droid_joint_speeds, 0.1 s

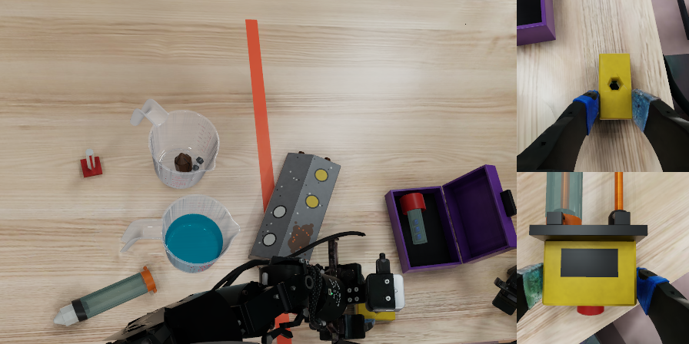R joints -33 24 16 84 43 -13 -23, 149 -369 27, 46 -32 -83, -57 -82 0, 66. L joints -18 -9 72 60 0 -29 4, 145 -121 13, -5 -75 -66, -100 8 -2, 26. Camera 1 202 865, 37 -20 -91, -8 -98 18

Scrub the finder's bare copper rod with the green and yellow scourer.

[-0.01, 0.01, 0.01, 0.02, 0.01, 0.00, -0.01, 0.72, -0.01, 0.00, 0.00, 0.01, 0.00, -0.01, 0.01, 1.00]
